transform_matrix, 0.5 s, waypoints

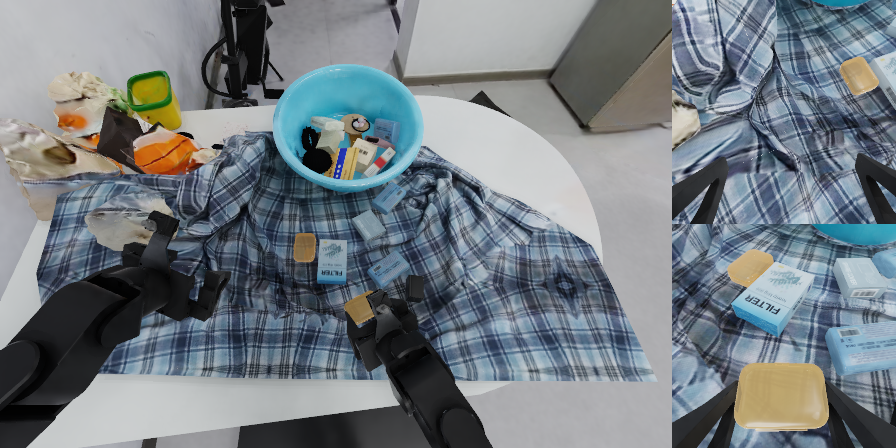R 355 -30 22, 73 38 -56, 47 -88 1, 63. L 400 245 115, 62 -23 -74, -36 -93 0, 100. Base. Camera 219 24 569, 50 0 -87, 0 -100 0
right matrix: 0.493 0.465 0.735 0.355 0.273 -0.885 0.377 -0.030 0.826 0.015 -0.564 0.022; gripper: 0.063
left matrix: 0.695 -0.356 0.625 0.400 -0.268 -0.935 -0.234 0.245 0.667 -0.005 -0.745 0.115; gripper: 0.100
base: 0.000 0.000 0.000

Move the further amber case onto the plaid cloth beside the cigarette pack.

right matrix: 0.502 0.463 0.730 0.352 0.269 -0.886 0.377 -0.025 0.822 0.007 -0.570 0.018; gripper: 0.060
left matrix: 0.695 -0.356 0.625 0.399 -0.268 -0.935 -0.234 0.245 0.667 -0.005 -0.745 0.115
